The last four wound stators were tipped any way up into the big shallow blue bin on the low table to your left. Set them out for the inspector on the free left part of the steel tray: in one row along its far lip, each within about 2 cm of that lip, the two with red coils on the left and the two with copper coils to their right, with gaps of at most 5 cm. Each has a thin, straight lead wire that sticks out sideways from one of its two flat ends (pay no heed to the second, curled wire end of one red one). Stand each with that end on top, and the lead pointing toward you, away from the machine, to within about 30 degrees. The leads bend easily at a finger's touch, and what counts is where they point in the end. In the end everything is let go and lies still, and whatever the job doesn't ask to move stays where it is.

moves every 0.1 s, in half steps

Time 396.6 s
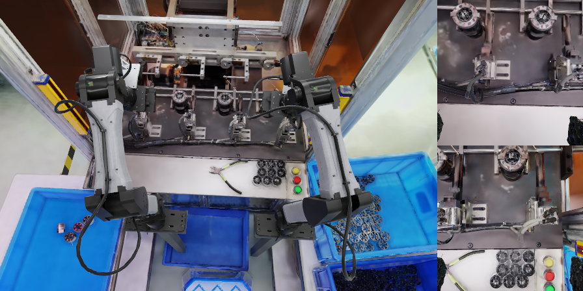C562 R547665368503588548600500494094 L441662372504586551600499494095

L479516486496500500460
L459530470494498503460
L446544455492498503475
L449538446496502502500
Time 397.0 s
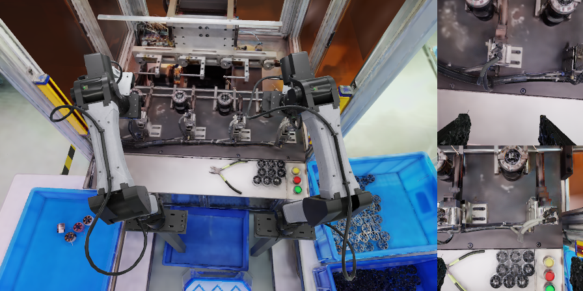C562 R547665368503588548600500494094 L434669367500590544600500500052

L455532446500506502500
L473516464502508502500
L477522468502508502500
L475528464500508500500
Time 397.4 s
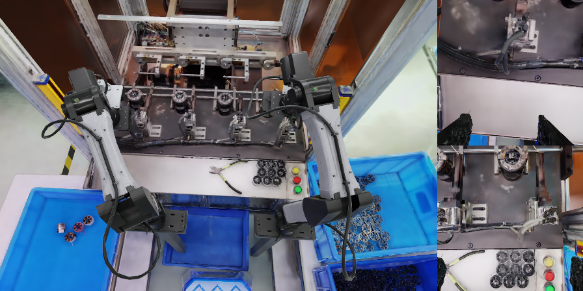C562 R547665368503588548600500494094 L426675360499591541600500502051

L463540451498502498500
L473524464
L477526466500506500500
L475530464500506500500
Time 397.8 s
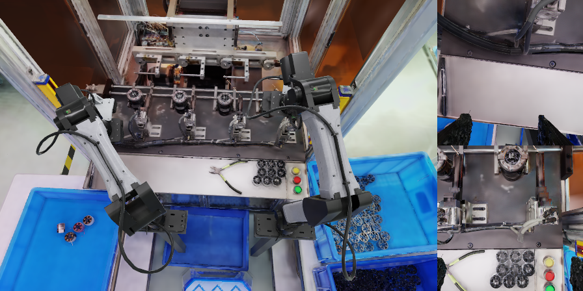C562 R547665368503588548600500494094 L420682353498593536600500505051

L466540453496502498500
L477528466
L479526468500504500500
L475532464500504498500
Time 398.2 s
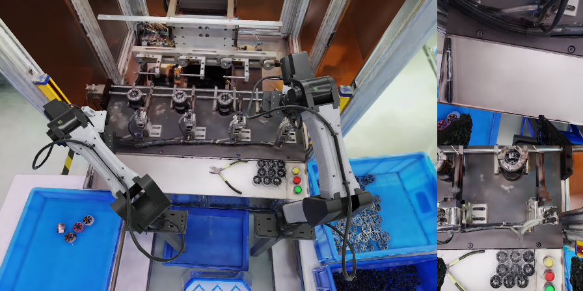C562 R547665368503588548600500494094 L413689346498595532600499509051

L465542451498498496500
L477530466
L477532468500504496500
L473536464499504494500
